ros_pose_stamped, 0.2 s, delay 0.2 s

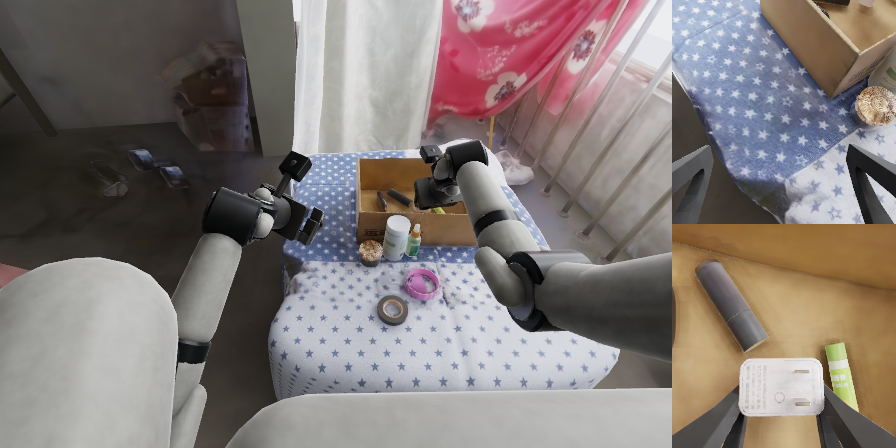R 682 -174 48, 51 11 -86, 19 -98 -2, 40. L 545 118 135, 61 -41 -67, -57 -82 -2, 89. Base. Camera 65 62 597, 70 -2 -71, -2 -100 1
right_pose: {position: {x: 0.6818, y: -0.1741, z: 0.0477}, orientation: {x: -0.959, y: -0.092, z: -0.267, w: 0.034}}
right_gripper: {position: 0.0400}
left_pose: {position: {x: 0.5452, y: 0.1182, z: 0.1352}, orientation: {x: 0.872, y: -0.277, z: 0.388, w: 0.114}}
left_gripper: {position: 0.0891}
base: {forward: 0.0000, left: 0.0000, turn_left: 0.000}

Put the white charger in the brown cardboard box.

right_pose: {position: {x: 0.6822, y: -0.1727, z: 0.0355}, orientation: {x: -0.959, y: -0.089, z: -0.267, w: 0.032}}
right_gripper: {position: 0.0340}
left_pose: {position: {x: 0.5451, y: 0.1182, z: 0.1349}, orientation: {x: 0.872, y: -0.277, z: 0.388, w: 0.114}}
